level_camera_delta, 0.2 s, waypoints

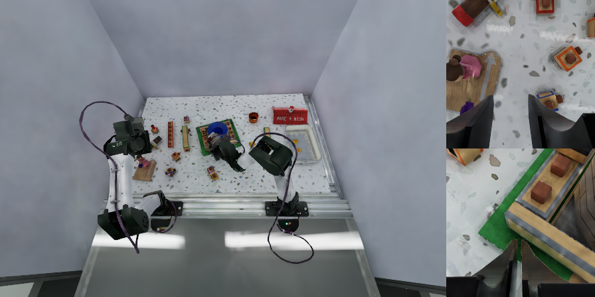R -116 897 523, -72 34 61, 65 -1 76, 3. L -399 732 449, -10 76 64, 99 2 14, 28. Camera 932, -4 86 51, 100 5 0

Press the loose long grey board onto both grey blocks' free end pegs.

R515502485498505498501 L500500500500500500501
